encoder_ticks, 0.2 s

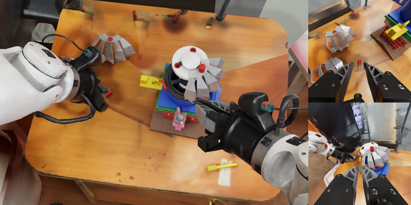R joints -56 -22 12 -124 78 -3 -22, 378 -70 222, 68 57 -47, 46 -82 -34, 8. L joints 11 -57 40 -72 -88 14 -5, 498 128 63, 32 -37 -87, -74 -67 1, 28. Camera 95 19 924, 39 -1 -92, -2 -100 0
1407,1794,2179,633,2933,2011,1795,8,2170,1396,2501,1232,1043,2205,1993,28

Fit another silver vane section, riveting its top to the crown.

1407,1794,2179,633,2933,2011,1795,7,2178,1391,2505,1245,1048,2199,1986,29
